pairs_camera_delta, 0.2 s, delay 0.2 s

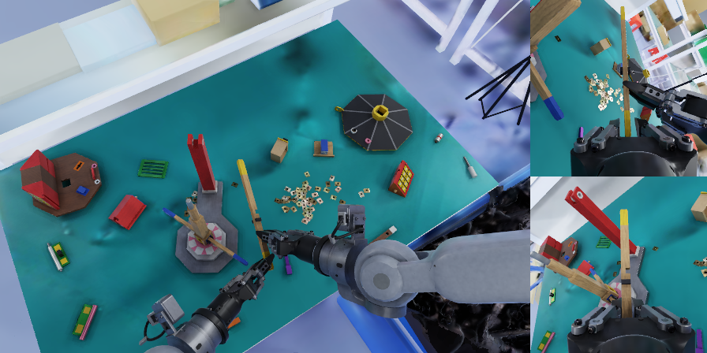R -7 116 768, -63 -9 77, 77 -1 63, 14. L 5 167 754, 54 -47 70, 56 -41 -72, 22. Camera 906, 0 -45 -89

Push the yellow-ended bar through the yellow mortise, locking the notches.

R: position x=+0 y=+0 z=+0 grip=-14 | L: position x=+0 y=-1 z=+1 rotation rx=-0.2 ry=-0.1 rz=+0.1 grip=-22
